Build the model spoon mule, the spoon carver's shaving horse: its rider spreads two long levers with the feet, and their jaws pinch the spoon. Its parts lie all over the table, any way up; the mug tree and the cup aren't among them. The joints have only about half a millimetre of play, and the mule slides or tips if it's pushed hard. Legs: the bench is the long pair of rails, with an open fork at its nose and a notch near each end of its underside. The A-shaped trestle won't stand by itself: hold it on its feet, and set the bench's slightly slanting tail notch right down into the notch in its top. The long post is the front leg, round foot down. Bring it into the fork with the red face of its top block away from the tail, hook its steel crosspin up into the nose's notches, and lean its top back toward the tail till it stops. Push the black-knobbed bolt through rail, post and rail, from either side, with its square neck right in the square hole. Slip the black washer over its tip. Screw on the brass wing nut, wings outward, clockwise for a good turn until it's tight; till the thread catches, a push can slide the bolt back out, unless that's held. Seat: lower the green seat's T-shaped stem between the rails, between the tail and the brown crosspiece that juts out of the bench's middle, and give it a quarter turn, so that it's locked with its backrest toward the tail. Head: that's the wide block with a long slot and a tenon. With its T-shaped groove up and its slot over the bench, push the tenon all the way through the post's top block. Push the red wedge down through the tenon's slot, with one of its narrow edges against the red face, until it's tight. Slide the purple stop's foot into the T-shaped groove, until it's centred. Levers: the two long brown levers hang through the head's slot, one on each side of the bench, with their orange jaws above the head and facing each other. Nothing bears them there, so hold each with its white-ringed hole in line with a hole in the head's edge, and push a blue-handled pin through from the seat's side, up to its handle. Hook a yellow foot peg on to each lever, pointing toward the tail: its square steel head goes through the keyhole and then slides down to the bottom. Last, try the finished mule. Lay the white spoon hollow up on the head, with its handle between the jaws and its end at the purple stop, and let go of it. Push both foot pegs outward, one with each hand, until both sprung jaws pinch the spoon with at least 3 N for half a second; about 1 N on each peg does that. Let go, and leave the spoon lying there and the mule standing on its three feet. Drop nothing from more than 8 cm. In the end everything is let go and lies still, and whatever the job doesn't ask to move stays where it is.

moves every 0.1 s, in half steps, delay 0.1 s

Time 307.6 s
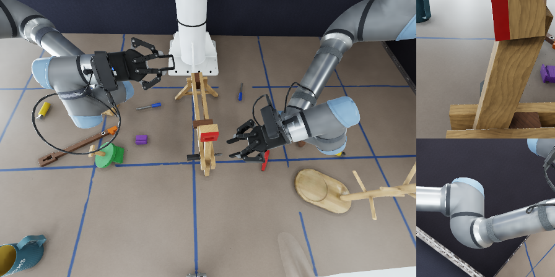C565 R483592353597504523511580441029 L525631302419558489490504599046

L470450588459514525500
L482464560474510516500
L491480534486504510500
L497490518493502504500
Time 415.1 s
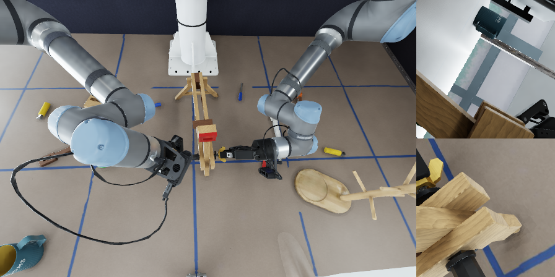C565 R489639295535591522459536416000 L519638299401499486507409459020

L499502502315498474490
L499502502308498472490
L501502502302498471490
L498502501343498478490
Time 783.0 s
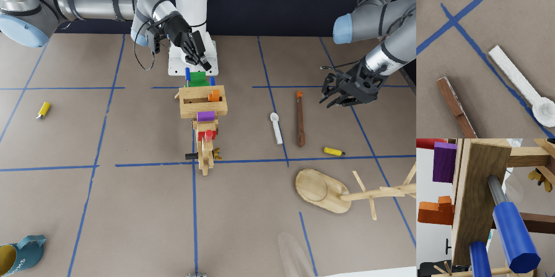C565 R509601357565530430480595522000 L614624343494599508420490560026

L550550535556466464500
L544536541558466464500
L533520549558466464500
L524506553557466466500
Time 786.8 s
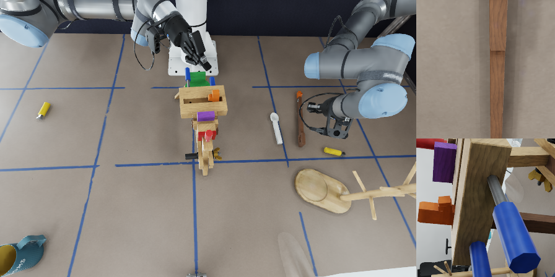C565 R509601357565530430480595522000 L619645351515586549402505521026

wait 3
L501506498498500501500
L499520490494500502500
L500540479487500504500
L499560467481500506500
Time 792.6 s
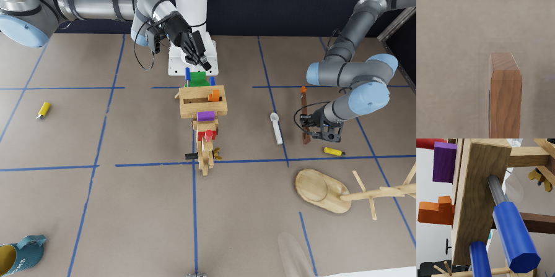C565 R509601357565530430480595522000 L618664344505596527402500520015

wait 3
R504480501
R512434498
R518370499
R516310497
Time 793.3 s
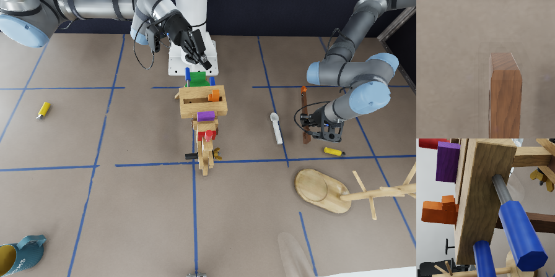C565 R510599357565530430480595522000 L618664344505596527402500520015

R506272498
R492270500
R484308501
R482366501
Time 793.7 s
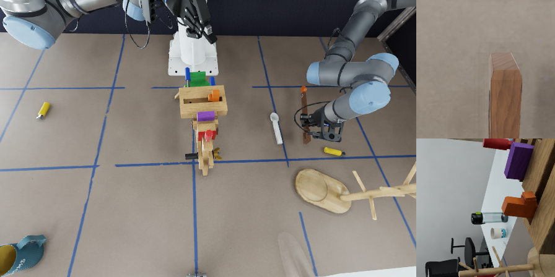C565 R511574357565530430480595522000 L618664344505596527402500519015

R485418500
R492456500
R496478499
R498488499
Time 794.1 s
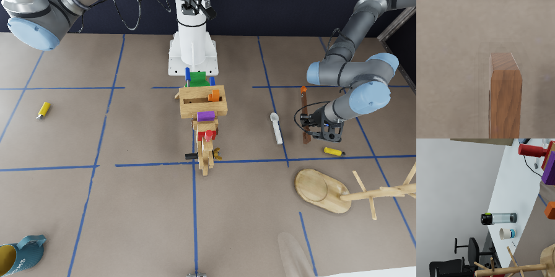C565 R509562357565530430480595522000 L618664344505596527402500519015

R499494498
hold
hold
hold
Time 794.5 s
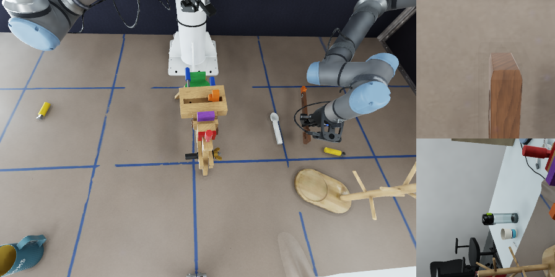C565 R509560357565530430480595522000 L618664344505596527402500519015

R500504500
R501504502
R501504502
R500504500
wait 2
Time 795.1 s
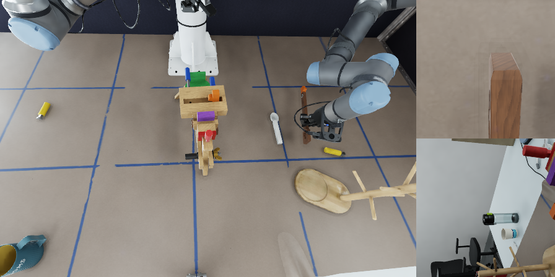C565 R509561356565530430481596522000 L618664344505596527402500519015

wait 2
R499504498499500502500
R493516490496496514500
R481534477492490528500
R463558461488484545500
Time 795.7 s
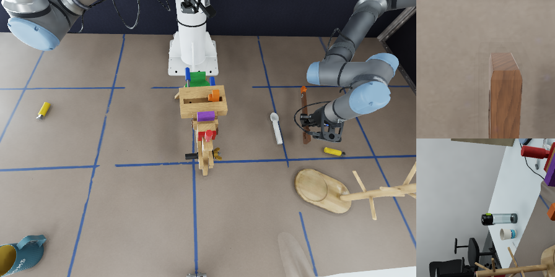C565 R509562356565531430479595522000 L618664344505596527402500519015

R439582443486478565500
R410606429487472581500
R375626416489468595500
R335642409494464606500
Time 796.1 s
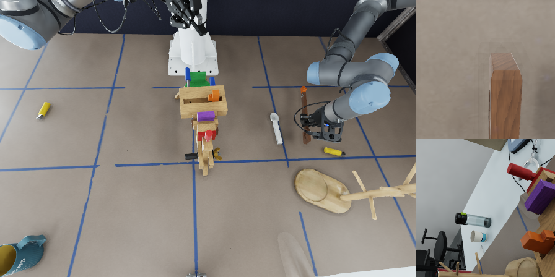C565 R503571350562542434454588514000 L618664344505596527402500519015

R293650407502462612500
R327614430505470586500
R298610437513470586500
R268604448523472585500
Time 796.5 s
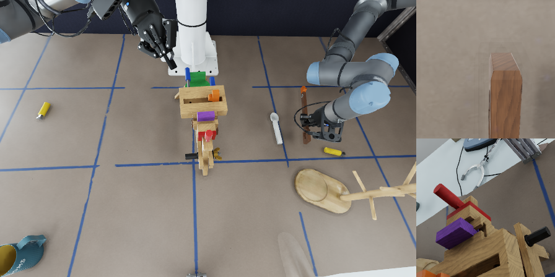C565 R482588340547566441420560503000 L618664344505596527402500519015

R309578463520478567500
R277574473529478569500
R255566490538480566500
R301548497532486551500
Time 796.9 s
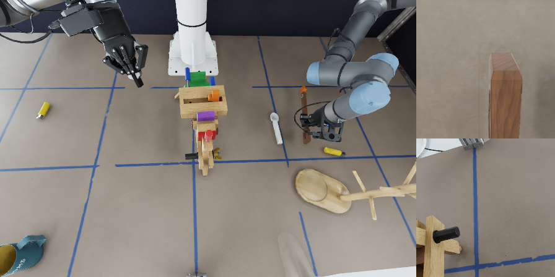C565 R457600335529583452405532498000 L618664344505596527402500519015

R280540511540486549500
R274528527547488545500
R267516544553490538500
R273504557555494532500
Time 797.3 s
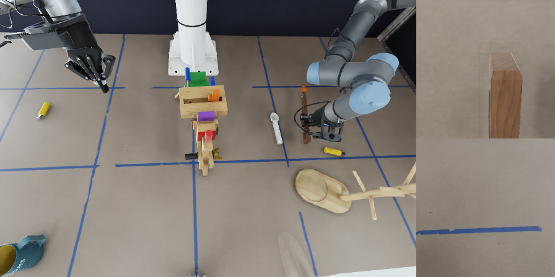C565 R430606335512594468401511495000 L618664344505596527402500519015

R297494567554496521500
R330486567548500513500
R368482560540500507500
R409484546530502502500
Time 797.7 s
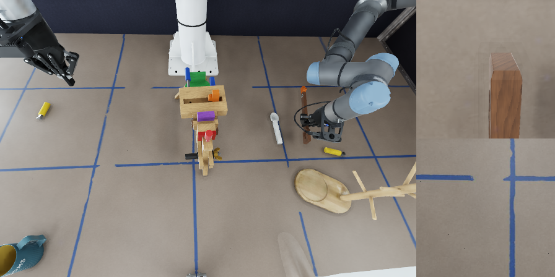C565 R405606342501599490400500494000 L618664344505596527402500519015

R444488529519502501500
R470490517510502499500
R484494509
R493496504
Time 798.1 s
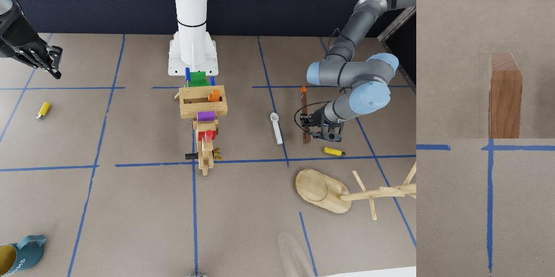C565 R396605347500600500400500495000 L618664344505596527402500519015

R496496501
hold
hold
hold
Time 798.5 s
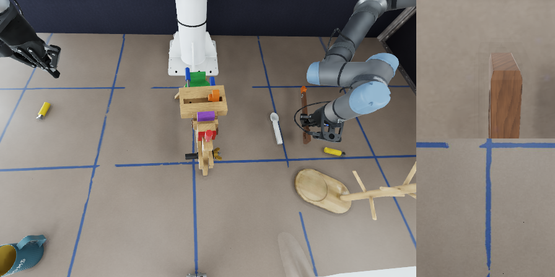C565 R396605347500600500400500495000 L618664344505596527402500519015

L494498495498500501490
L489496493496502499490
L480494487494504500490
L471490481491506498490
L473492485494506500490
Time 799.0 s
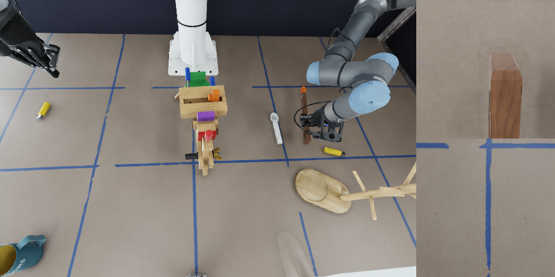C565 R395604347500600500400500495000 L617663343505597525402500520015

L471490481494506500490
L471490481494506500490
L474490483494506500490
L474490483494506500490
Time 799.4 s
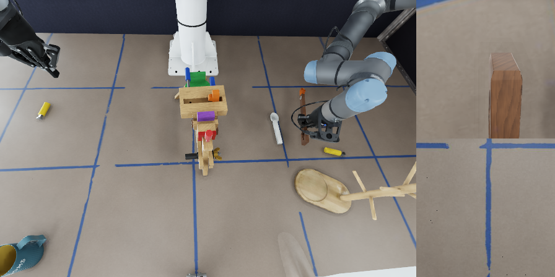C565 R395604347500600500400500495000 L614662341506597523402501522015

L475490485494504500490
L476492484494504500490
L479492485496504499490
L480492487
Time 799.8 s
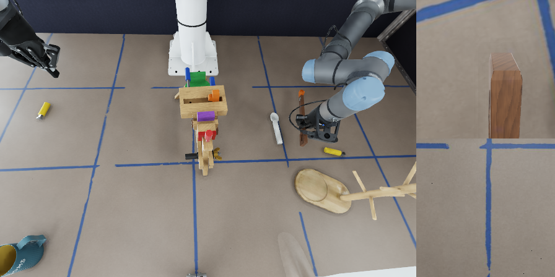C565 R396604347500600500400500495000 L612661339507598520403502524015

L480492487496504501490
L482494489
L482494489496504501490
L485494490
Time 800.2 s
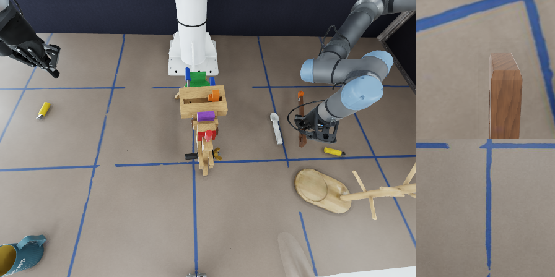C565 R396604347500600500400500495000 L610660338507598519403502525015

L485494492
L487494491
L488496493498504501490
L488496493
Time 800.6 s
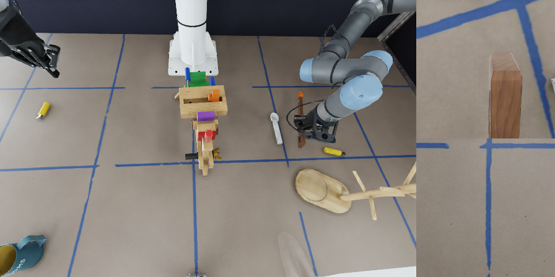C565 R396604347500600500400500495000 L609660336507598517403502526015

L488496493
L488496495498502501490
L490496495
L490496495498502501490
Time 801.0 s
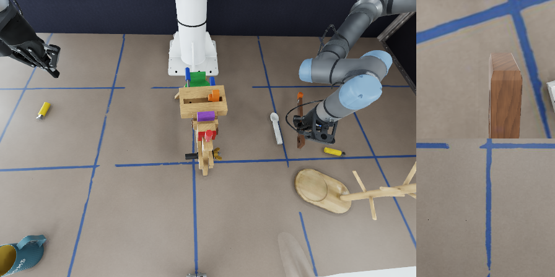C565 R396604347500600500400500495000 L608659336507598517404503527015

L490496495
L490496495
L490496495498502501490
L490496495
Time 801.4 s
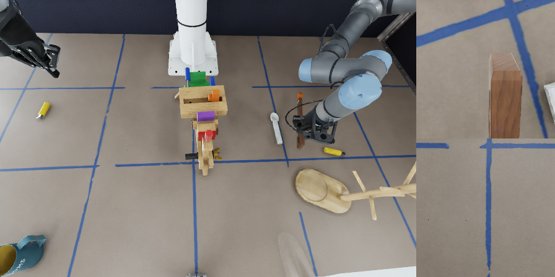C565 R396604347500600500400500495000 L607659335507598516404503527015

L490496495
L490496495498502501490
L491496497
L491498497
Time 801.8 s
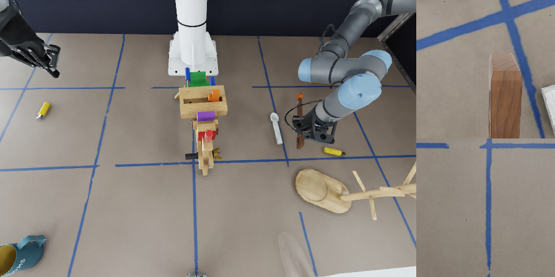C565 R396604347500600500400500495000 L607658334507598516404503528015

L493498498
L494500500
L494500500
L496500499
L496500499
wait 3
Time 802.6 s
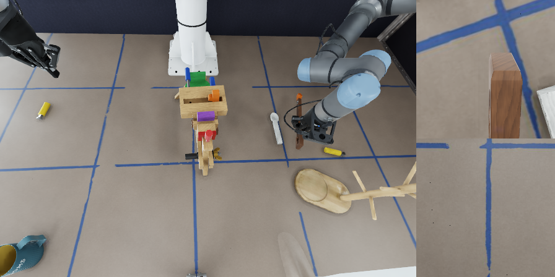C565 R396604347500600500400500495000 L606658334507599515404503528015

L472484477491506498490
L399440421473522500490
L299372351448540499490
L313380364452538500490
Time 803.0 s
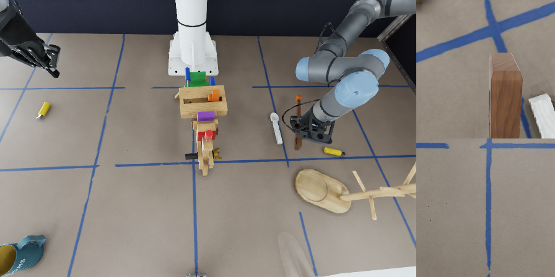C565 R396604347500600500400500495000 L601656331508599511405504531015

L352400394463530501490
L299346370449536503490
L344376403459526502490
L274302373438536504490
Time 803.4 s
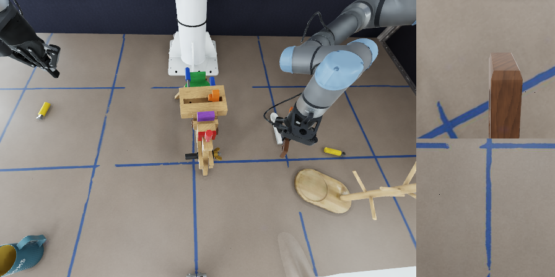C565 R396604347500600500400500495000 L579641315508599490411511544015

L321340403451528504490
L293298401443530504490
L348346431457522504490
L366356444462518505490
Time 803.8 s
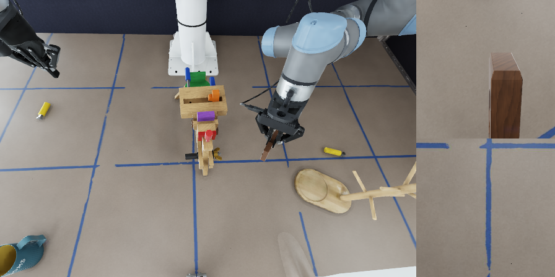C565 R396604347500600500400500495000 L555620301503594467417521551015

L410400464476512503490
L444436479484506503490
L469464488492504500490
L486482494
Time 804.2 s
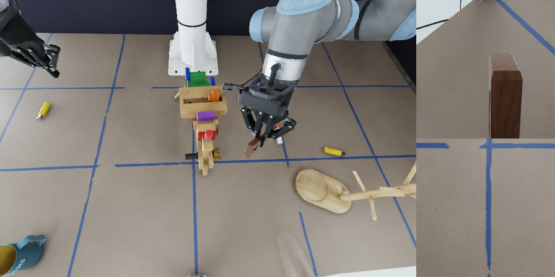C565 R396604347500600500400500495000 L542607296499590456419526553015

L495492497
hold
hold
hold
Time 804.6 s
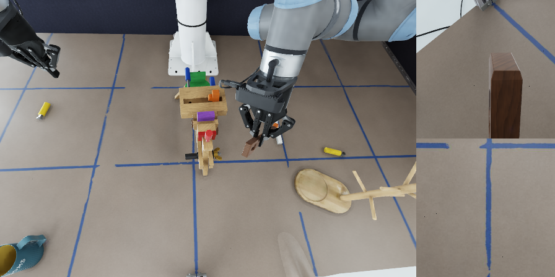C565 R396604347500600500400500495000 L541605295499589454420527554015

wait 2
L459468487491510498490
L368388462471532492490
L282302446450552488490
L300320451455548488490
L348358466466536491490
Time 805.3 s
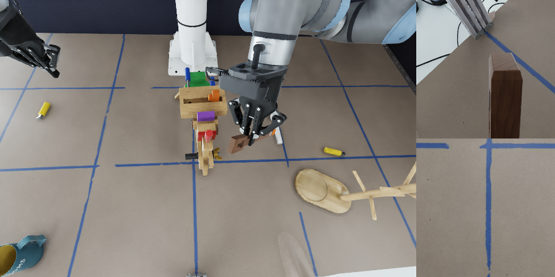C565 R396604347500600500400500495000 L528594292496584446427534559015

L370372478469530493490
L415414488480518496490
L441440492486512496490
L465466496491506498490
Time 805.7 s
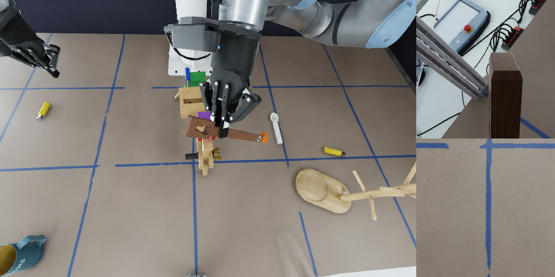C565 R396604347500600500400500495000 L512578288490576436437545563015

L482484497
L493494498
hold
hold
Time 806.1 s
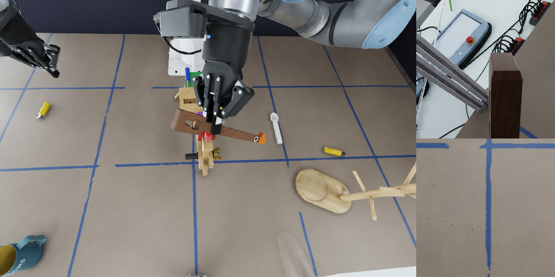C565 R396604347500600500400500495000 L509575288490575434438547563015

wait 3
L494498500499504498490
L485494500499506496490
L475490499496508495490
L466484498496512493490
L462480497493512492490
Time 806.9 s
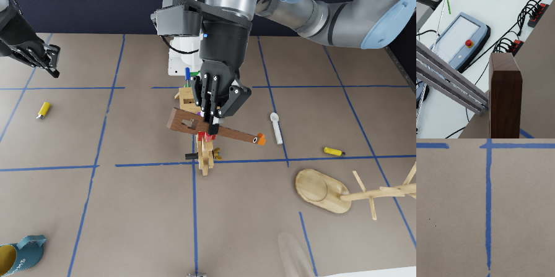C565 R396604347500600500400500495000 L507574288489574434440548564015

L458478498493514492490
L466482498494510493490
L466482498494512493490
L466482498493512492490
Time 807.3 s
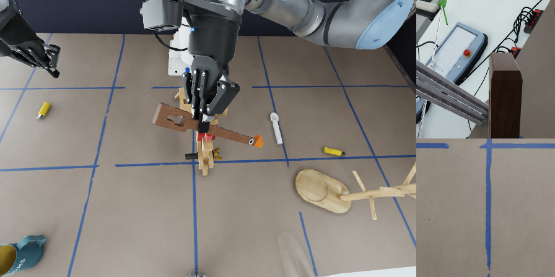C565 R396604347500600500400500495000 L502572288488573433445552566015

L462480499493512492490
L460480499493514492490
L466482500496510493490
L465488500495512491490
